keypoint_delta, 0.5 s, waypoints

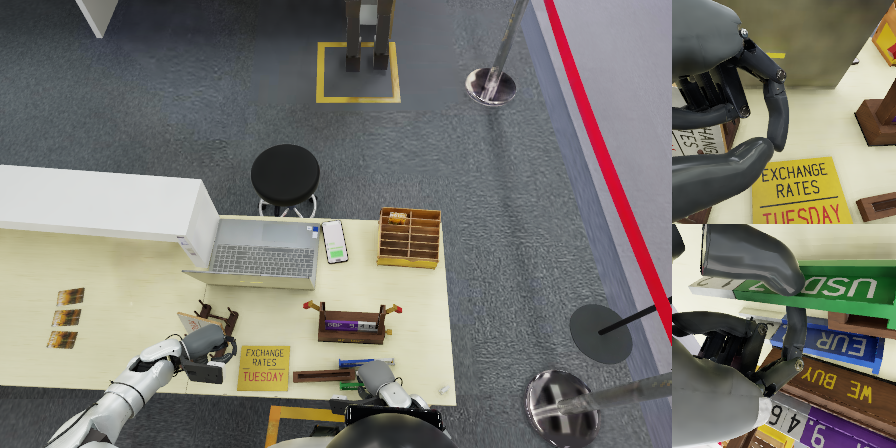R 62 1329 189, -23 97 1, -4 -2 100, 7, tips 64 101 103, 63 113 139, 46 91 76, 21 106 83, 1 113 79. L -276 1178 238, 58 78 -24, -46 7 -88, 0, tips 58 -117 75, 55 -127 120, 32 -104 59, 13 -114 66, -8 -116 61. Camera 1385, 0 88 47, 100 0 0

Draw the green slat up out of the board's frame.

R500513503501500506502501493t500500501i500500500 L501500499499500501499500501t500500501i500500500
